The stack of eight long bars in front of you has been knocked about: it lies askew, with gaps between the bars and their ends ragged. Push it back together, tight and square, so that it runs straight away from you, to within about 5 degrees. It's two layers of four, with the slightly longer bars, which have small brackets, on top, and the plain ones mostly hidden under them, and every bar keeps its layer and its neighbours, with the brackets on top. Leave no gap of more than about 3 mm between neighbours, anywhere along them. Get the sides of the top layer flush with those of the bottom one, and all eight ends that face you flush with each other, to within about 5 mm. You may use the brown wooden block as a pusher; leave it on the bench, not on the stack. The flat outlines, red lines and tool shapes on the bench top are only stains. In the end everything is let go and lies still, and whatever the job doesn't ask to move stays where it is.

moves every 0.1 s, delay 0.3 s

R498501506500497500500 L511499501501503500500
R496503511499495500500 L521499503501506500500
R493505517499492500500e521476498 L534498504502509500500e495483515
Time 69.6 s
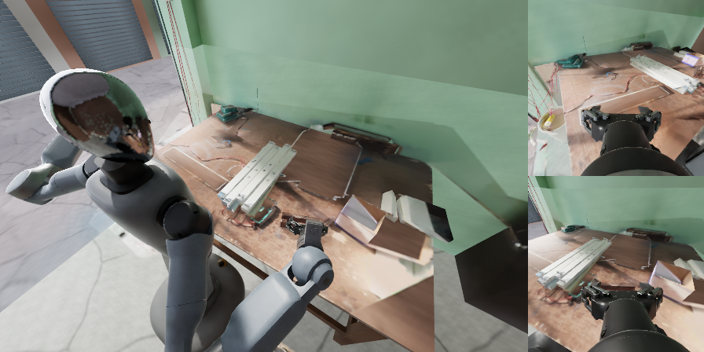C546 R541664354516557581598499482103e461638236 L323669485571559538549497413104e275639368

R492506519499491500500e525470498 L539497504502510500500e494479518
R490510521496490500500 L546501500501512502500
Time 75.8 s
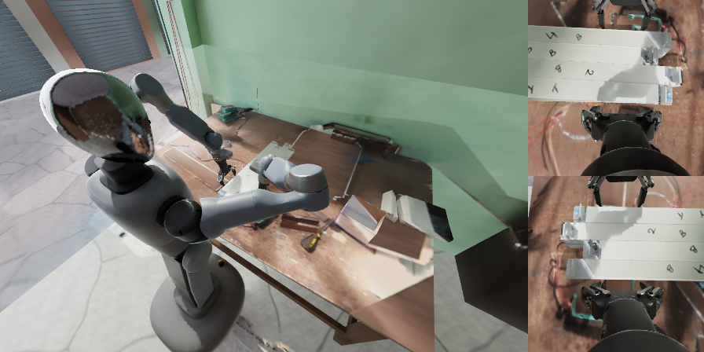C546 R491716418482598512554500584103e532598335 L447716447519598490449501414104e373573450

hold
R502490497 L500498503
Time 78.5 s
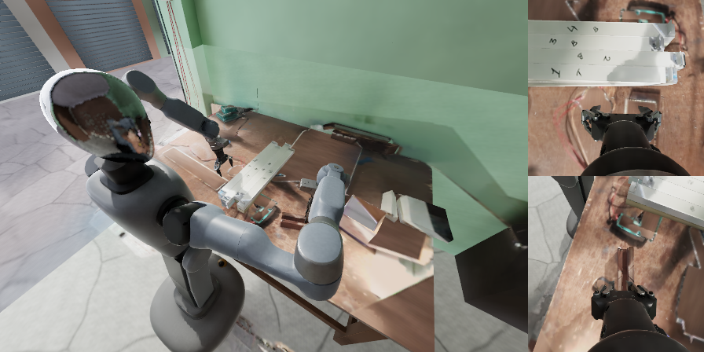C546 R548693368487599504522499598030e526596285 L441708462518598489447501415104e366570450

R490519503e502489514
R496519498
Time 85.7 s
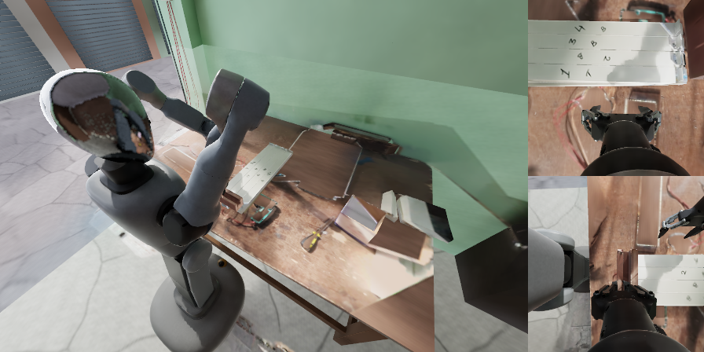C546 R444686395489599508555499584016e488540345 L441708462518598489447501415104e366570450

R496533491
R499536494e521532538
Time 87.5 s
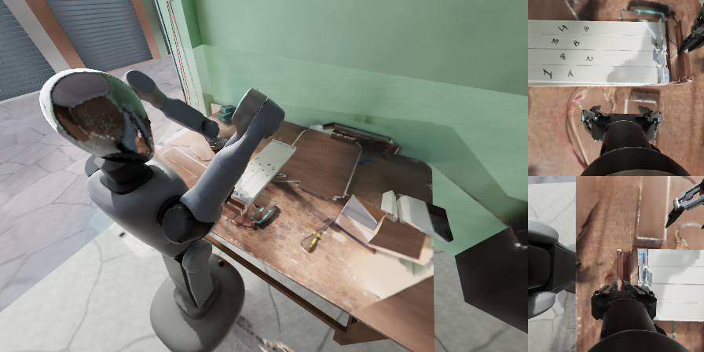C546 R449706402488599506553501585016e498557363 L441708462518598489447501415104e366570450

R505500506
R504500505
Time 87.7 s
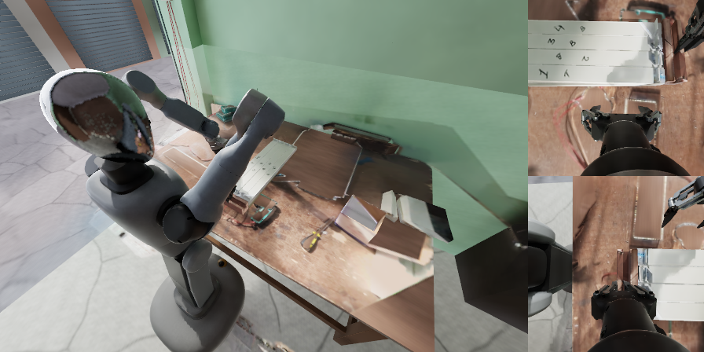C546 R450706404488599506553501585016e498557363 L441708462518598489447501415104e366570450

R504500505
R504500505
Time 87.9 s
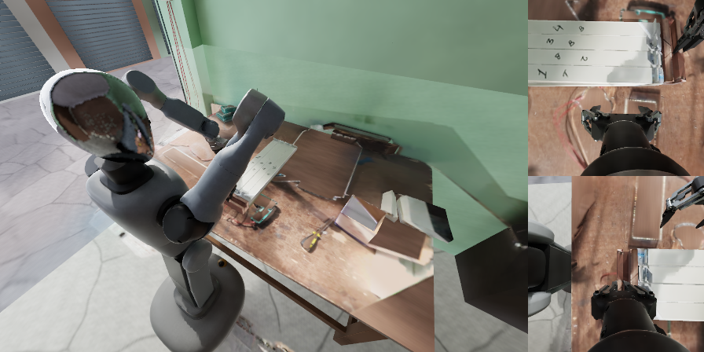C546 R451706405488599506553502585016e498558363 L441708462518598489447501415104e366570450

R504500505
R503500504
R502500502
hold
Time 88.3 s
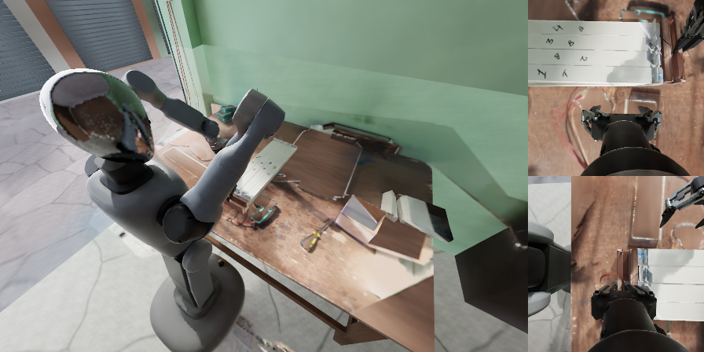C546 R451706405488599506553501585016e498558363 L441708462518598489447501415104e366570450

hold
hold
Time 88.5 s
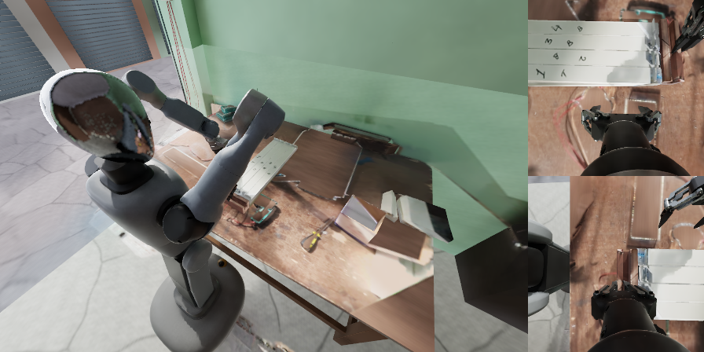C546 R451706406488599507553501584016e498558363 L441708462518598489447501415104e366570450

hold
R496500494
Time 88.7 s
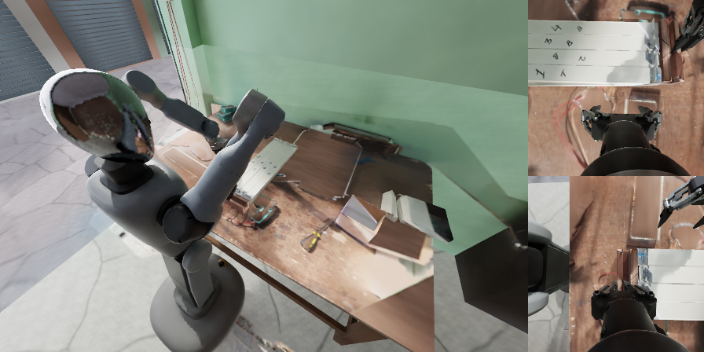C546 R451706406488599507554500584016e498558363 L441708462518598489447501415104e366570450

R492500488
R489500482
R486501478
R488503481
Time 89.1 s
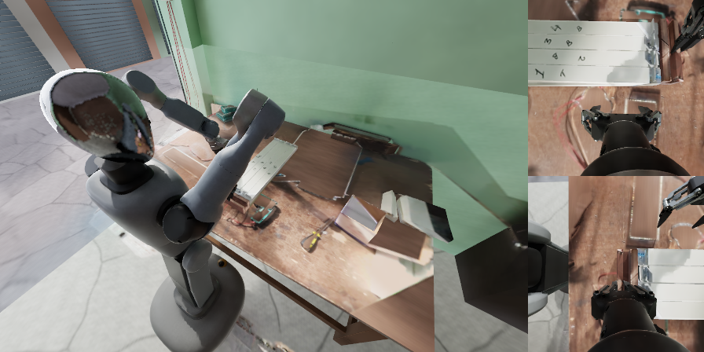C546 R452706406489599508554499584016e498558363 L441708462518598489447501415104e366570450

R491504487
R493505492
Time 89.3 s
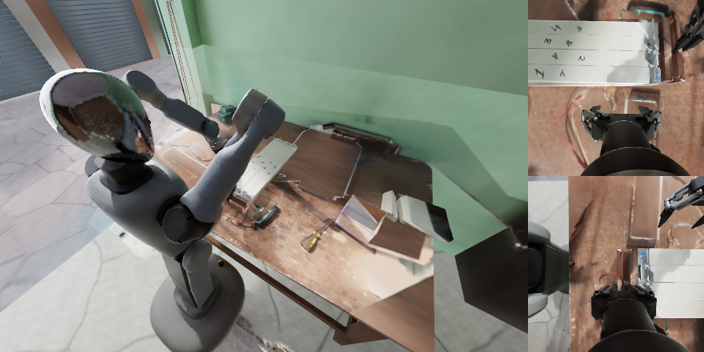C546 R451706404490599509554498584016e498557363 L441708462518598489447501415104e366570450

R493505492
R494503492498499502515
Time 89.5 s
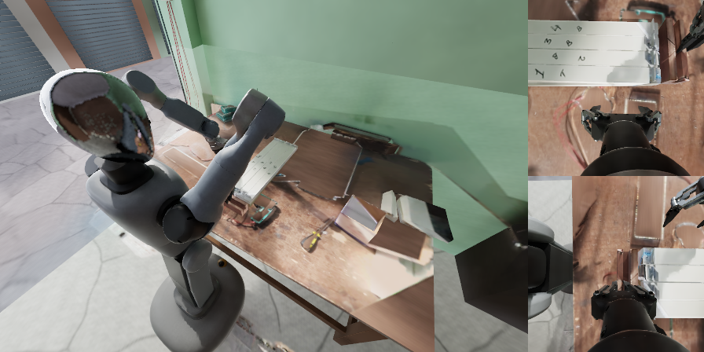C546 R450706402490599509554498584016e498557363 L441708462518598489447501415104e366570450

R495502493499500501515
R496501493499500501512
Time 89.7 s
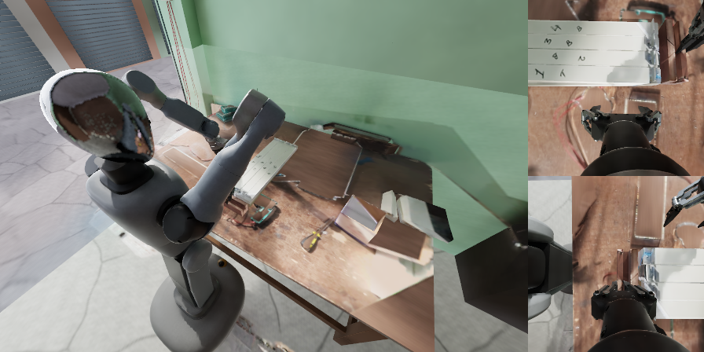C546 R449707402490599509554498584016e499558364 L441708462518598489447501415104e366570450

R495501491
R494501490497499502500
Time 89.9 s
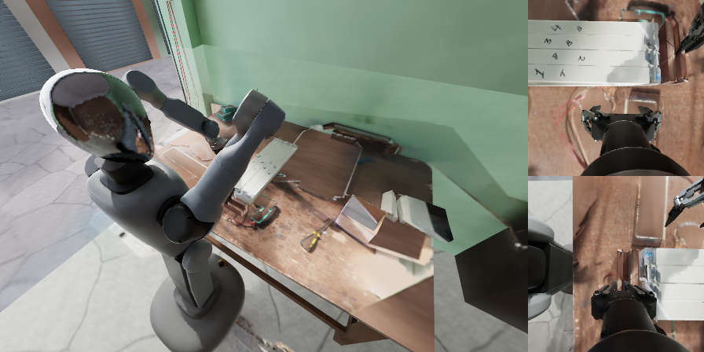C546 R449707402490599509554498584021e499558364 L441708462518598489447501415104e366570450

R494501491497499501500
R497501495
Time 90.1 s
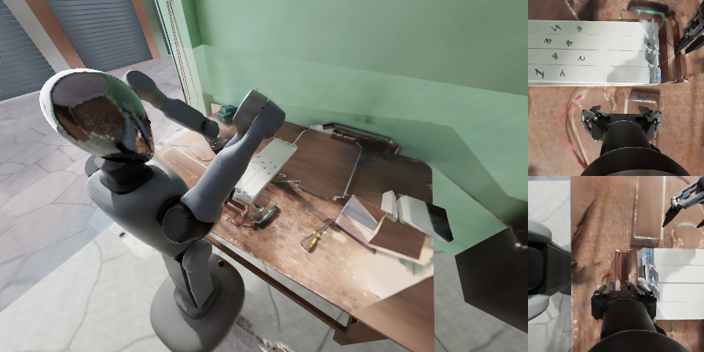C546 R449707403490599510554497584029e499558364 L441708462518598489447501415104e366570450

R498501496
R499501497
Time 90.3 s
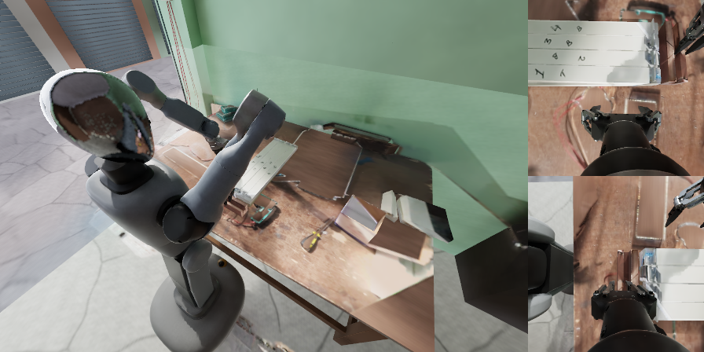C546 R449707402489599509554499584029e499558364 L441708462518598489447501415104e366570450

hold
hold
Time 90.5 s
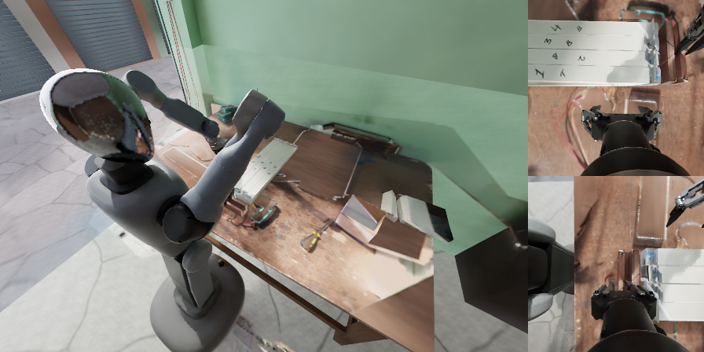C546 R448707401489599508554499584029e499558364 L441708462518598489447501415104e366570450

hold
R500495499
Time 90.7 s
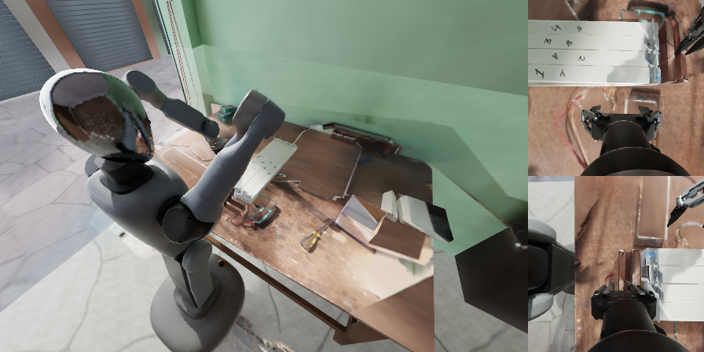C546 R448708401489599508554499584029e499558364 L441708462518598489447501415104e366570450

R500490500
R499482501
R500478501
R502478503
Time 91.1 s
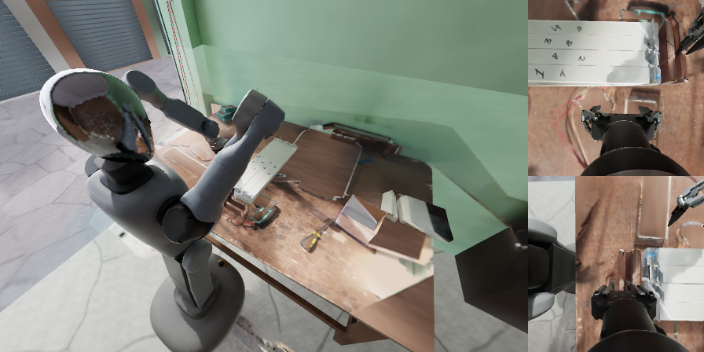C546 R448707400489599507554500584029e498557363 L441708462518598489447501415104e366570450

R504481504
R514482514501500501511e494486484
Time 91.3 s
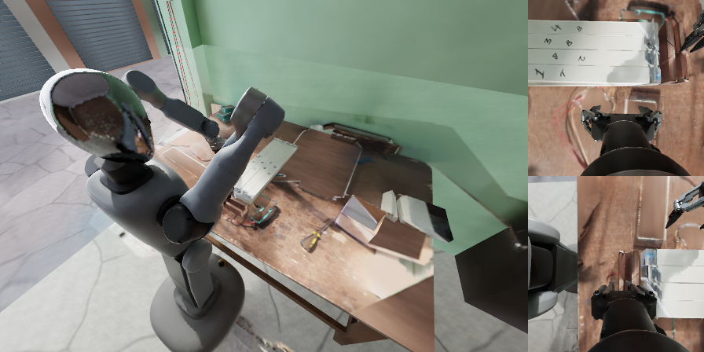C546 R448703400489599507554500584029e498555361 L441708462518598489447501415104e366570450

R525483523502500501511e495488485
R539485535503501500521
